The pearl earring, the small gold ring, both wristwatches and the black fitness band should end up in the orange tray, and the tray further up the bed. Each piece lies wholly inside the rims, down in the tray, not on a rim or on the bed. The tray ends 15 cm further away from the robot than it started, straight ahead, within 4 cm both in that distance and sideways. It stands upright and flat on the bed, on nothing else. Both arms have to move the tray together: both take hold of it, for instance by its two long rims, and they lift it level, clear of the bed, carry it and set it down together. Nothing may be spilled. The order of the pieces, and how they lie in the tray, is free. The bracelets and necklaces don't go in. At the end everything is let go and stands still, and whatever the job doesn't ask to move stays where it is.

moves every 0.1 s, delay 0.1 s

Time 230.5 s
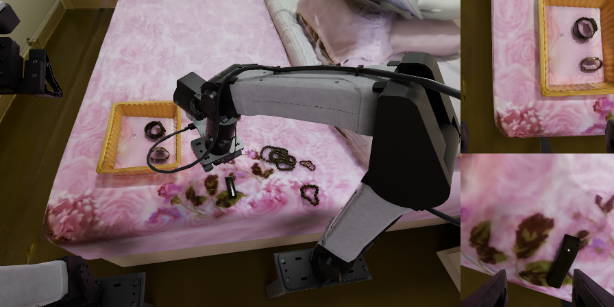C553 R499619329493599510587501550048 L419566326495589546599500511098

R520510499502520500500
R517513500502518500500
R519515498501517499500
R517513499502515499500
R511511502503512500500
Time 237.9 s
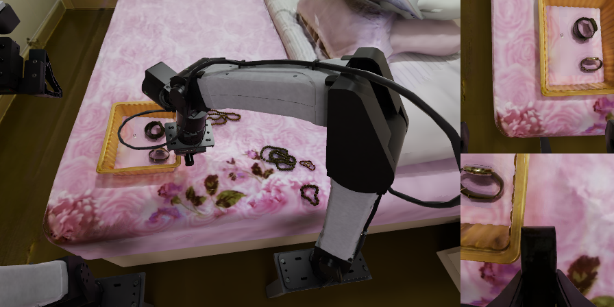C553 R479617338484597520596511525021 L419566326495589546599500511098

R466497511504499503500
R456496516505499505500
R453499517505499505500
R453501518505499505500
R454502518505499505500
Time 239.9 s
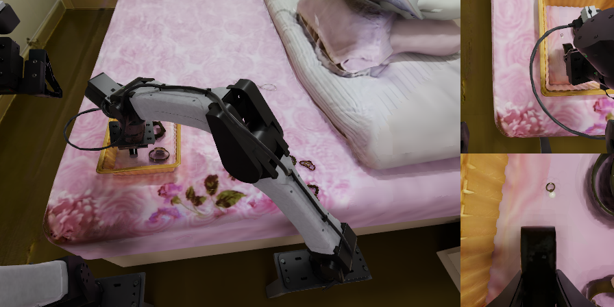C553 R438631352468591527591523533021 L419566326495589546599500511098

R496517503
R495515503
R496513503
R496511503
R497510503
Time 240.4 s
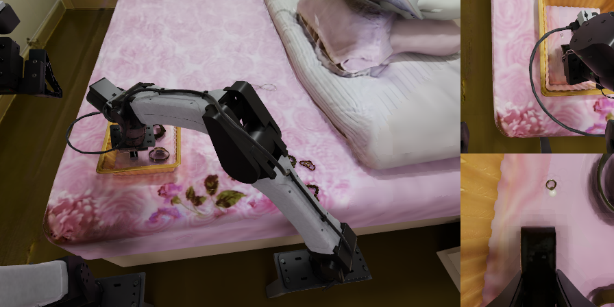C553 R438634352467591527591523533021 L419566326495589546599500511098

R497510503
R497510502
R498509502
R499506501
R499501501
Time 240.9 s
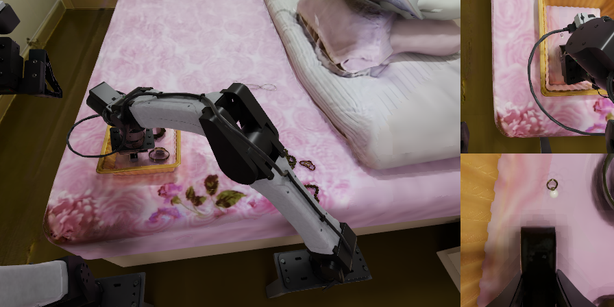C553 R437636352468590529592522534021 L419566326495589546599500511098

R500498502
R500498501
hold
hold
hold
R500499500500500500514
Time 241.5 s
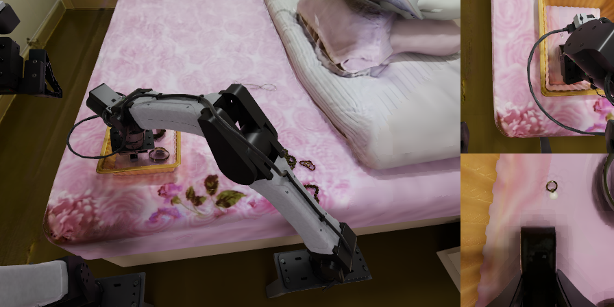C553 R437637353468590530592521533021 L419566326495589546599500511098

R500499500500499500512
R500498500500499501507
hold
hold
R499495500
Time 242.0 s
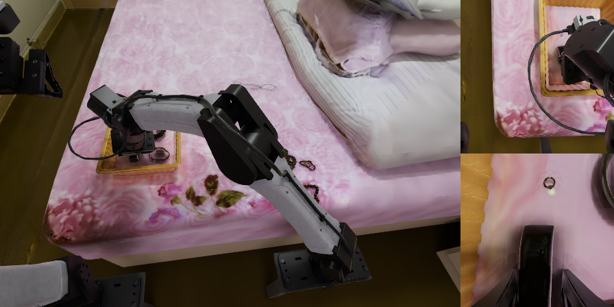C553 R437638353469590529592521533033 L419566326495589546599500511098

R500481501
R501468501
R510457506502501500500 L500505506500500500495
R516446511505502501500 L500511512500500500495
R523441513507503501500 L500516518500500500494
R530446519512505500507 L500525526499499500492
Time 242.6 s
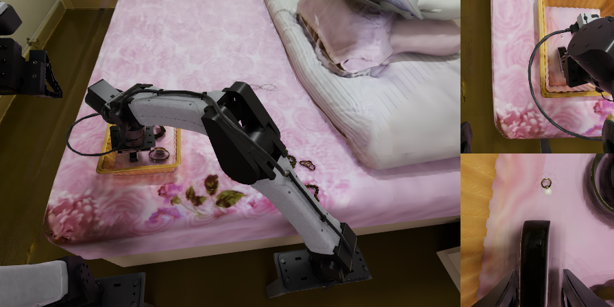C553 R439632352470590530592520533033 L419567328495589546599500511093

R536459522515508497507 L499530532499499501492
R537473522516509495505 L497534535500498501492
R533480523517509495505 L496534535501498501492
R532481524518509496505 L496534535501497501492
R531476526520510498500 L497533536502498502492
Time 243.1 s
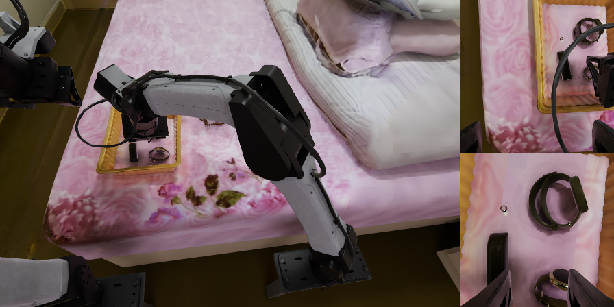C553 R451623357477587544595511528043 L420580337497590542599499510078

R531474529521510499500 L497535535502498502492
R531473530521510500500 L497537534501498502492
R532474531521510500500 L497536533501498502492
R527480527518508500500 L497537533502498502492
R520484522515506501500 L498539531502498501492
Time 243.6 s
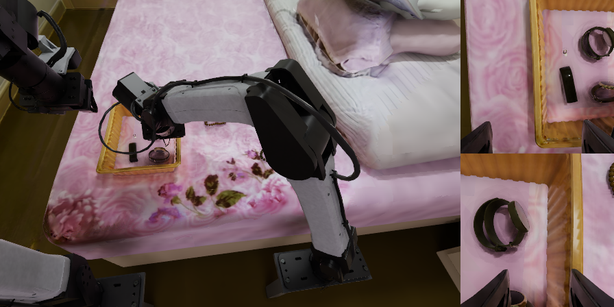C553 R462622363486579560598502520044 L420593347496591541599499510064

R514487518512504501500 L498539529502498501492
R508485514509503502500 L498526522502498501492
R505482512508503502500 L498524519502498502492
R503480510507502503500 L498522516502498502493
R503481508505502502500 L499525515
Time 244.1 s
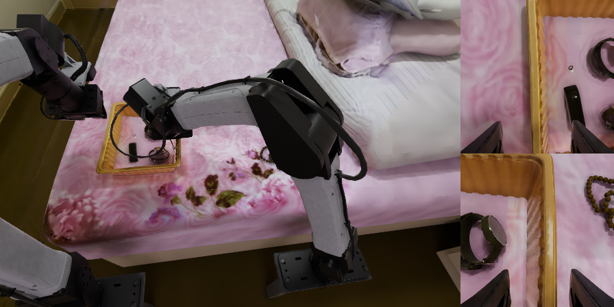C553 R468623367490573568599499516044 L420607356496591542599500511048

R504483507504502502500 L499526512
R504482507504502501500 L499522510
R504484506504501501500 L499515507
R502488504 L500513506
R500494502 L500513504
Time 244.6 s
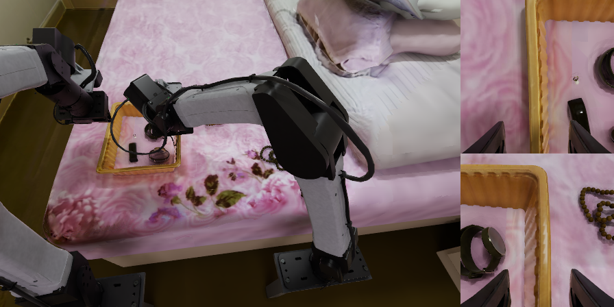C553 R468620369490570571599499515044 L420613360495590542599500512046

L500516503
R500503500 L500518502
R500503500 L500518502
R500503500 L500516502
R500503500 L500512501
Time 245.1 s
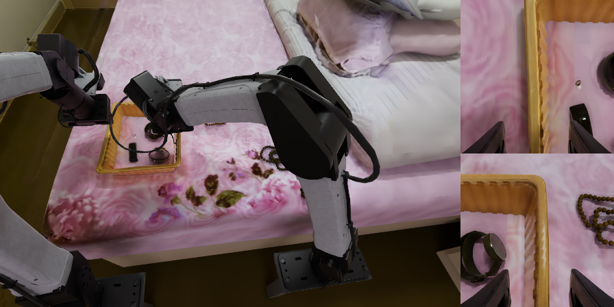C553 R468618369490569572599499515044 L420616361495590543599500512046

R500503500 L500509501
R500503500 L501508500
R500503500 L501508500
R499503499 L501509499
R499503499 L500508499
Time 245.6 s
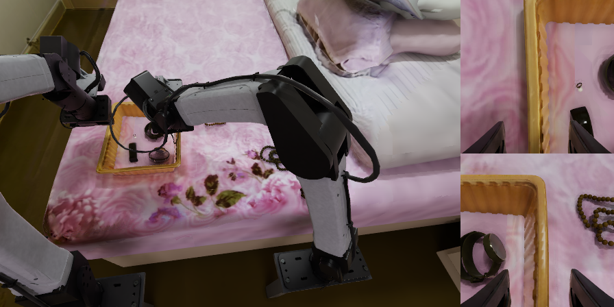C553 R469618369490569572599499514044 L420617361494590543599501512046

R499503499 L499505499
R499503499 L499502500
R499503499
R499503499
R500503499
R500503499
R500503499
R500503499
R500503499
R500503499
R500503499
R500503499
R500503499
R500502500
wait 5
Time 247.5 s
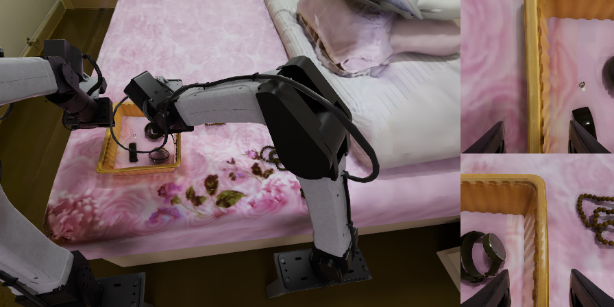C553 R469618369490569572599499514044 L420619361494591542599501512046

hold
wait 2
R499508500 L500508500499501500500
R499515501501501501500 L500516501
R500522502 L499521501
R500522501502501500500 L499521502
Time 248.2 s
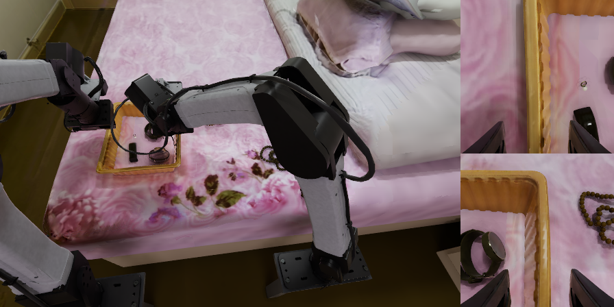C553 R468620369490569572599499515044 L420621361494591541599501512046

R499514502503501501500 L498513504
R498507503503501502500 L498508506503501501500
R499504503503501502500 L498506506503501501500
R499504503503501501500 L498507504
R500507502 L498508503
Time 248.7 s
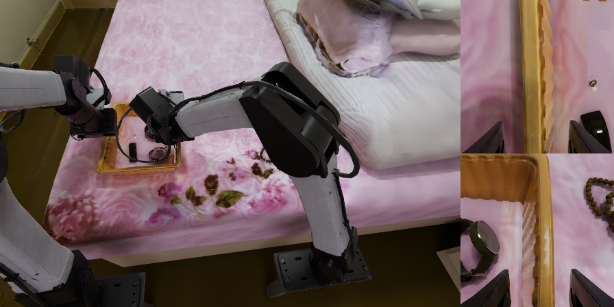C553 R468628369490569572599500515044 L420628360494591540599501512046

R501508501 L498509503
R502506501 L499507503
R502504501 L499505503
R501503502 L499504503
R501502501502501500495 L498502503501501501495
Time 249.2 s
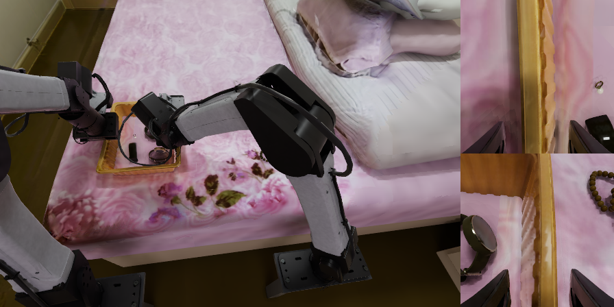C553 R468631369489569572599500515044 L420631361494591540599501512046

R502501501502501500495 L498502502501501500495
R502500501501501499492 L498501502501501500492
R502499501501501499492 L499500501501501500492
R501498501501501500492 L500500501500501500492
R501499501501501499492 L500500501500501500492
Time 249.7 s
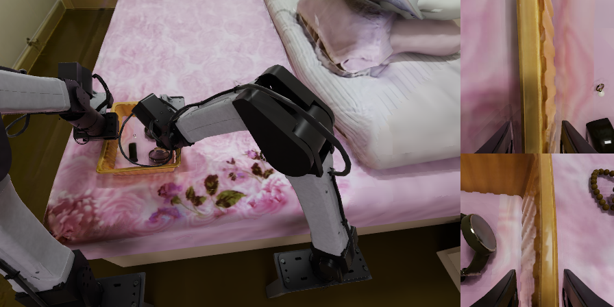C553 R468632369489569572599500515033 L420631361494591541599501512034

R501498501501501499492 L500500501500501500492
R501498501501501499492 L500500501500501500492
R501498501501501500492 L500500501500501500492
R501498501501501499492 L500499501500500500492
R502499501501501499492 L499499501500500501492
